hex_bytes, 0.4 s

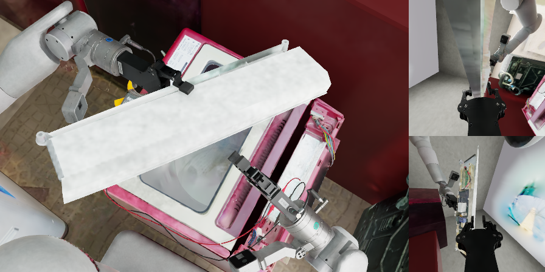R 55 692 177, -67 -53 51, 29 -83 -48, 25. L -40 694 295, 82 -15 -55, -3 95 -30, 44. Camera 1134, -1 95 31, 100 1 0

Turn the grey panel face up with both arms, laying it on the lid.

79788E6108EF63C6FFA0D6BE9D57C274370A8C5FFF
